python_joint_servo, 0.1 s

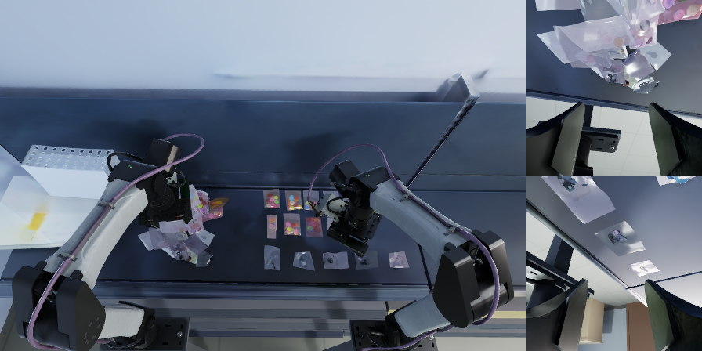R joints 25 91 67 -70 2 -34, 213 -241 101, -7 -7 -99, 85 -52 -2, 59. L joints -13 81 68 -64 -6 -22, 249 256 144, 24 5 -97, 17 -99 0, 68. Camera -83 35 898, 53 -1 -85, 1 -100 2
right.servo_j([0.428, 1.596, 1.162, -1.229, 0.036, -0.596])
right.gripper.move(0.059)
left.servo_j([-0.234, 1.418, 1.188, -1.112, -0.100, -0.389])
left.gripper.move(0.068)

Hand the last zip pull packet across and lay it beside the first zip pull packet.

right.servo_j([0.240, 1.491, 1.121, -1.203, -0.005, -0.687])
